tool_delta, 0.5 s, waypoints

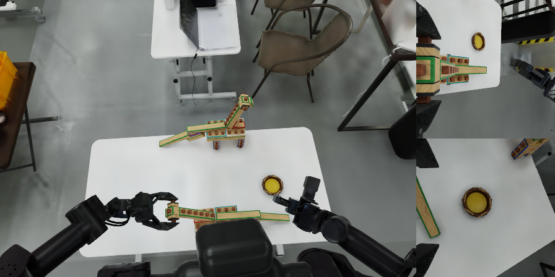R 314 1232 327, -2 90 44, 95 16 -28, 102. L -128 1146 263, 84 54 7, 9 -2 -100, 86. Camera 1464, -1 89 45, 100 1 0

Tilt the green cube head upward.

R500500500500500500499 L563502535500501502496
